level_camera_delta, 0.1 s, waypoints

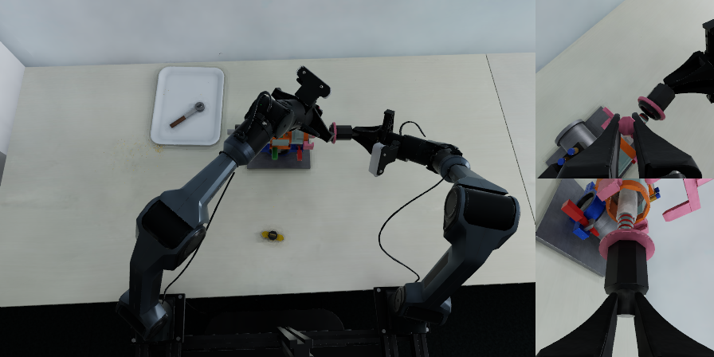R 240 854 431, -79 35 51, -1 -83 56, 14. L 119 752 435, 51 70 50, 71 -1 -71, 14. Camera 993, 1 94 34, 100 -1 0

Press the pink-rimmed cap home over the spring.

R491501501500501501486 L500500500501500499486
